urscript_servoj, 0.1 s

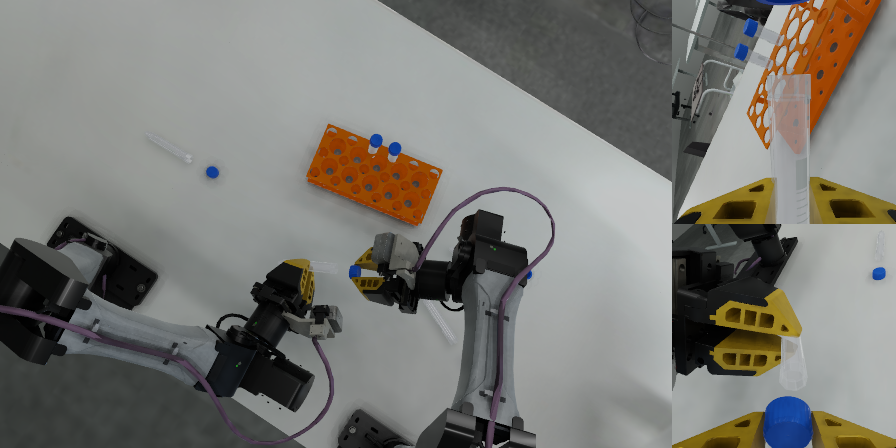R joints 17 109 77 -82 -66 -98, 232 -83 160, -43 82 -38, 90 33 -29, 20. L joints -84 104 63 -37 -67 -17, 189 -6 127, 92 2 -38, -32 -51 -80, 13. Camera 211 -50 971, 8 5 -100, 55 -84 0
servoj([0.2990, 1.9075, 1.3507, -1.4338, -1.1449, -1.7050]) # right
rq_move(201) # right
servoj([-1.4597, 1.8113, 1.1019, -0.6482, -1.1735, -0.2880]) # left
rq_move(220) # left

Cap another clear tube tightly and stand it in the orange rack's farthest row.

servoj([0.3162, 1.9002, 1.3314, -1.3867, -1.1592, -1.9419]) # right
rq_move(232) # right
servoj([-1.4597, 1.8075, 1.1000, -0.6467, -1.1732, -0.2868]) # left
rq_move(255) # left
